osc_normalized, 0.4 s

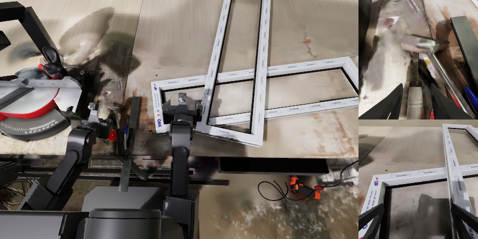R 442 -296 107, 93 -2 -37, -2 -100 1, 99. L 391 27 26, 70 -11 -71, -15 -99 1, 40. Camera 58 -295 752, 43 2 -90, 2 -100 -1

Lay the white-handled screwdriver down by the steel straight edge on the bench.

[-0.001, 0.001, -0.002, 0.000, 0.000, 0.000, -0.98, -0.001, 0.000, 0.002, 0.000, 0.000, 0.000, 0.20]
